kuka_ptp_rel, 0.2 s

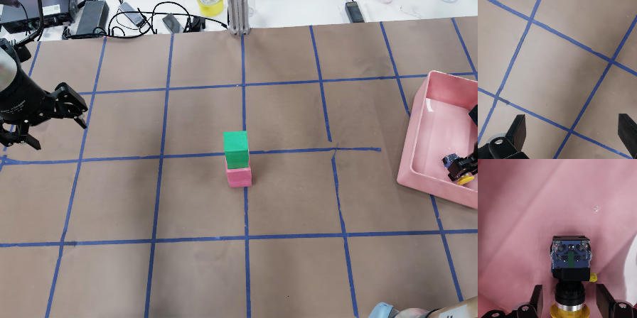R joints 54 -75 119 -132 -94 -52, 455 -559 32, -8 -2 -100, 28 -96 0, 55. L joints -77 -84 -102 -83 90 -15, 467 344 291, 0 0 -100, 47 -88 0, 87. Camera 175 -21 794, 41 4 -91, -2 -100 -5

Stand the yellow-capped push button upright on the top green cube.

R: PTP_REL {A1 -0.05, A2 0.12, A3 0.19, A4 -0.31, A5 0.00, A6 -0.05}
R: GRIP(56.3)
L: GRIP(87.5)
